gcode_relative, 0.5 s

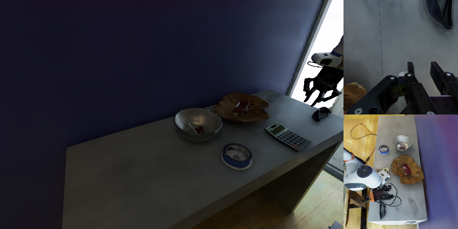R 398 -88 100, 18 0 -98, -98 8 -18, 30. Camera 162 782 458, 72 -44 -53, -53 -85 -1

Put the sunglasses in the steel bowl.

G91 G1 X-31.1 Y-79.6 Z-5.4 A-0.6 B-2.2 C5.0 S29.8
